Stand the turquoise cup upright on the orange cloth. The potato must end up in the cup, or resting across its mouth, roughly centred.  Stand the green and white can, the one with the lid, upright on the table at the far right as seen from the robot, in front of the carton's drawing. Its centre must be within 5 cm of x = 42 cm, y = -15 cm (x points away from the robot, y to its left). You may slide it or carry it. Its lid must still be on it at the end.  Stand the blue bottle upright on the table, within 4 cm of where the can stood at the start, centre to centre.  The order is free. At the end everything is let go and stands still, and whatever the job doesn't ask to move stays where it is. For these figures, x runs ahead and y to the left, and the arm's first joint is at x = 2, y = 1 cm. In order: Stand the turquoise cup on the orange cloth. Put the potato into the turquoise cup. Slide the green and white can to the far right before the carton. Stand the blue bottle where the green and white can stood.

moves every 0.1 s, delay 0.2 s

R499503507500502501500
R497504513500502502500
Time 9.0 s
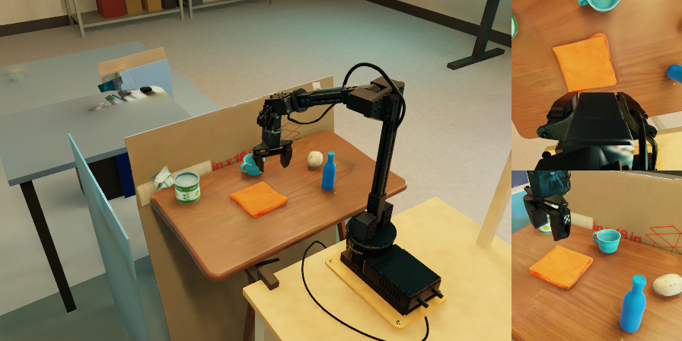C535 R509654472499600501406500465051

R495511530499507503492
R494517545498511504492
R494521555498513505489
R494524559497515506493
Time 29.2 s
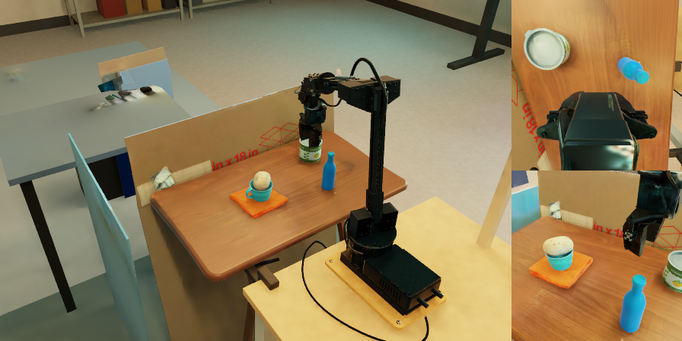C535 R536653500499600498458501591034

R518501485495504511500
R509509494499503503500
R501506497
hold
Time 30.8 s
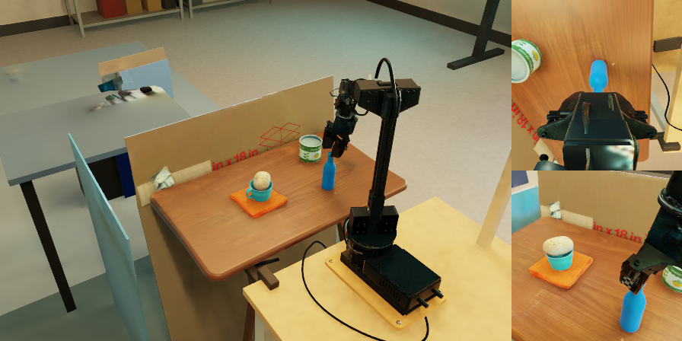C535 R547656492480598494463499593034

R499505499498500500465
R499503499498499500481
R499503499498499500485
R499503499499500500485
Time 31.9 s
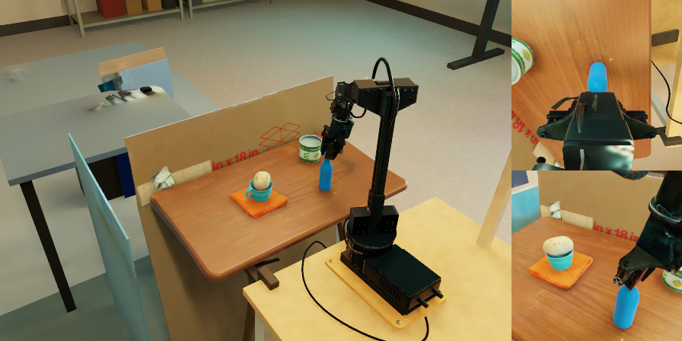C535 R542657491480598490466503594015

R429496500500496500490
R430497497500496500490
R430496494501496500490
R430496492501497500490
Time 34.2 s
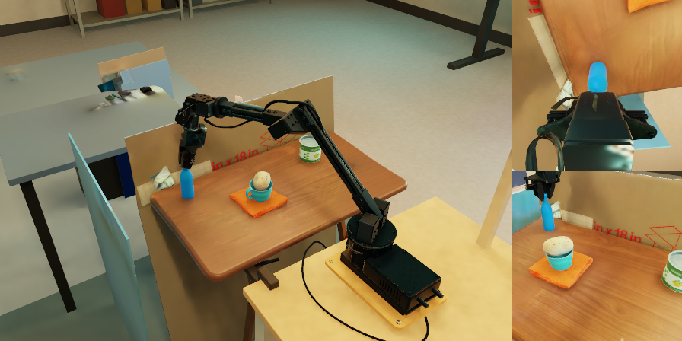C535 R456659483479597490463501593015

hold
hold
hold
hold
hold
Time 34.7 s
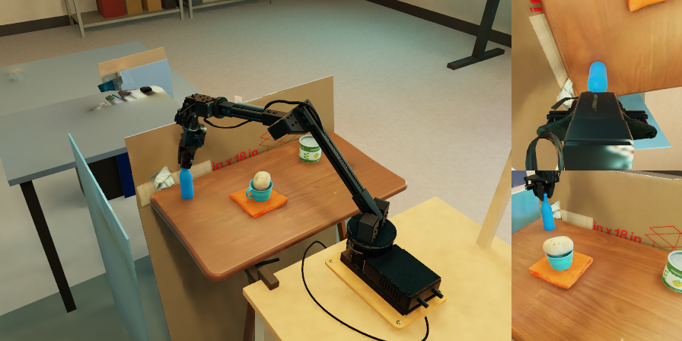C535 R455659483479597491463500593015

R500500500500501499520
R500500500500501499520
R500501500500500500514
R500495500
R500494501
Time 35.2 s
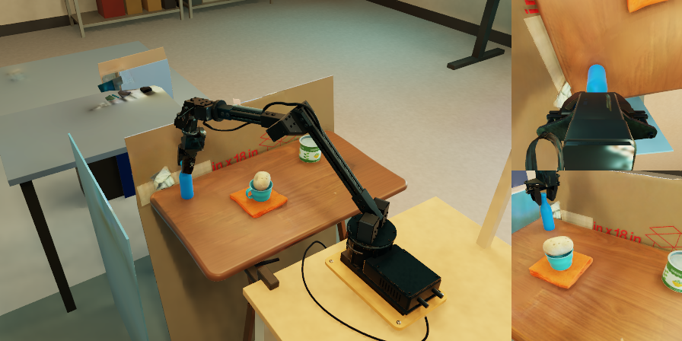C535 R455661482481598490463502593032

R500497500
R500497501
R500488500
R500480500
R501466501500500500512
R500452501500500501512
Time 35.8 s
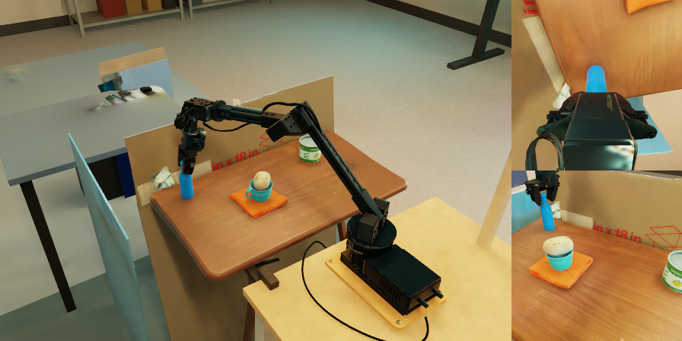C535 R456661482482598490463503593033

R499459501501500502512
R499475502501500501507
R500488501
R499498502
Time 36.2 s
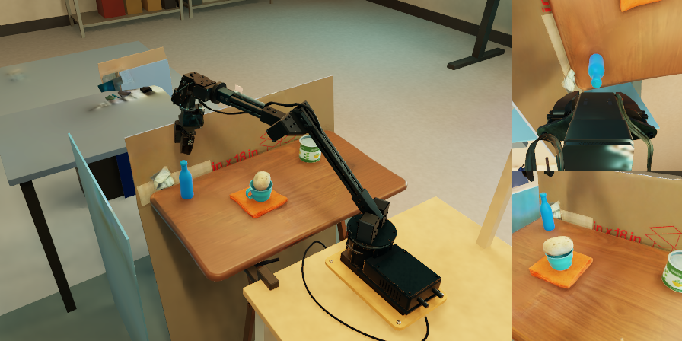C535 R456644482480598490462502593048

R500504500
R501503500
hold
hold
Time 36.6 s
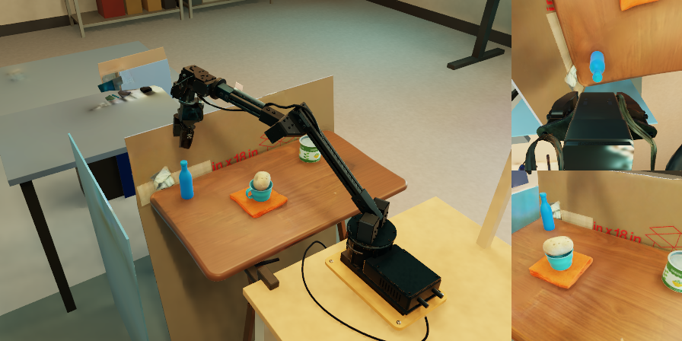C535 R455642483480597491462501593050

hold
hold
hold
hold
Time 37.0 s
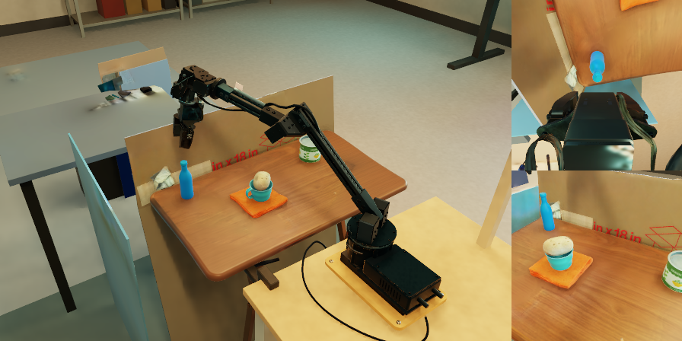C535 R455642483480597491462501593050

hold
hold
hold
hold
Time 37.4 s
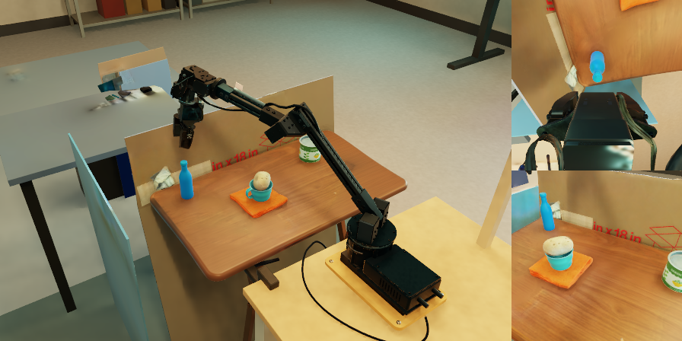C535 R455642483480597491462501593050

hold
hold
hold
hold
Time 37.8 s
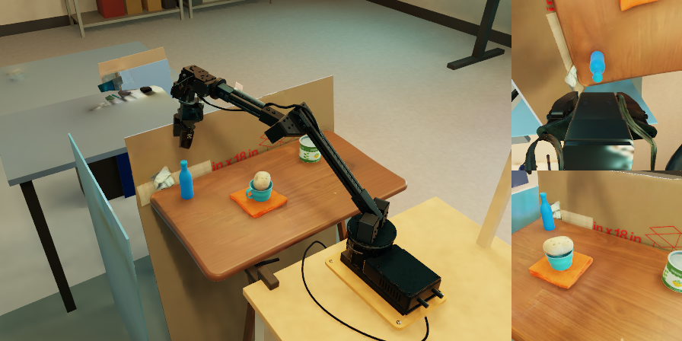C535 R455642483480597491462501593050

done
